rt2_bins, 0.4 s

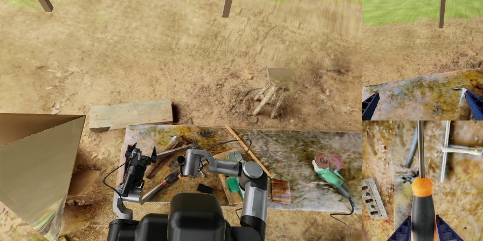R 339 -12 81, 14 1 -99, -71 -70 -10, 29. L 439 225 205, 95 -13 -27, -14 -99 -1, 103. Camera 73 20 1327, 43 1 -91, 4 -100 1

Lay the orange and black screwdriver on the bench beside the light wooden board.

0 157 103 128 128 128 143 255 128 128 128 128 128 128 0
